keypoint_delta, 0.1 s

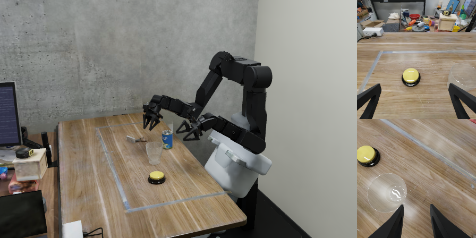R -171 687 1741, -35 77 -53, -85 -2 53, 38. L 16 654 1554, -87 37 -33, -35 1 94, 99. Camera 870, 0 34 94, 100 0 0

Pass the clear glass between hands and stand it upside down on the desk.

R480514447522517519525518505
